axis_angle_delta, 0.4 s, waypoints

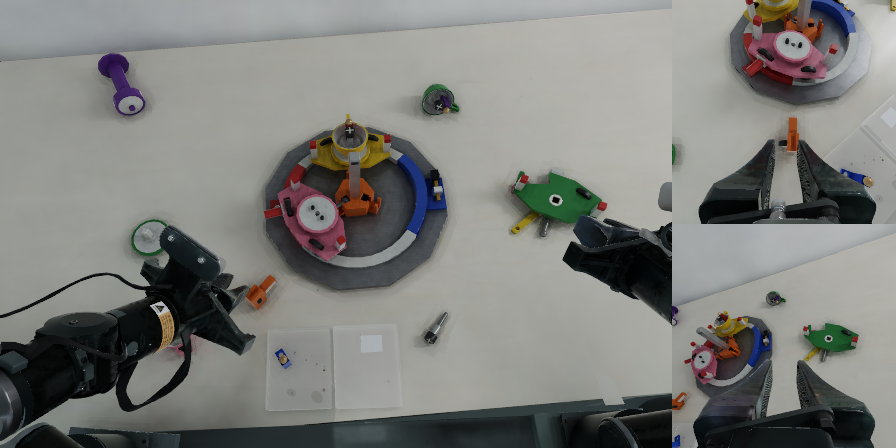R 207 -268 221, 79 16 -58, -3 -95 -31, 25. L 208 152 91, 50 -41 -76, -63 -77 0, 23. Camera 2 0 695, 43 2 -90, -4 -100 -4

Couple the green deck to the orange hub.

right position: 2.2 -1.7 -0.7; rotation: 0.51 0.55 -0.67 20.4; gripper: 2.4
left position: 2.9 5.7 7.9; rotation: -0.07 -0.74 0.67 21.4; gripper: 2.4
